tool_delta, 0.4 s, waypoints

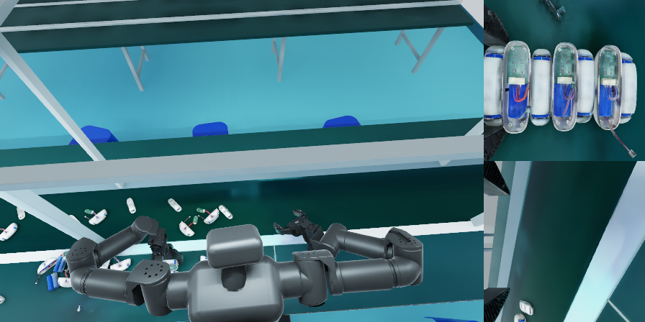R 165 1266 477, -40 70 60, -83 -1 -55, 108. L -386 1391 289, 1 97 -24, -100 0 -5, 96. Camera 1388, -2 84 54, 100 2 0

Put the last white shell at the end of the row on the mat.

R500500500500500500500 L503500501500500501512
